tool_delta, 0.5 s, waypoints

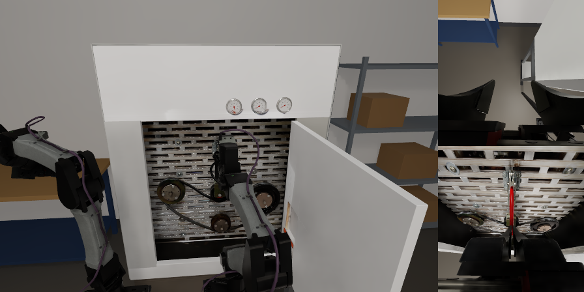R 14 413 870, -10 13 99, 99 -1 10, 3. L -624 407 808, -9 54 84, 99 0 11, 87. Camera 871, 0 35 94, 100 0 0

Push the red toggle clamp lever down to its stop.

R466496534502494500501 L500500500
